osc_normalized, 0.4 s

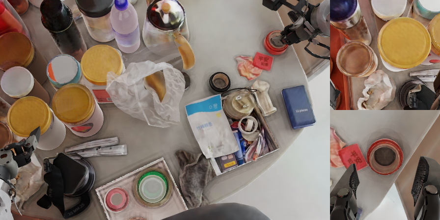R 542 -446 77, 36 21 -91, 50 -87 0, 70. L 456 235 208, 79 -13 -59, -15 -99 0, 121. Camera 190 -16 1019, 25 -8 -96, -31 -95 0

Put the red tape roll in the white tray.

[-0.015, 0.017, -0.141, 0.002, -0.020, 0.001, -0.49, 0.000, 0.000, 0.000, 0.000, 0.000, 0.000, -1.00]
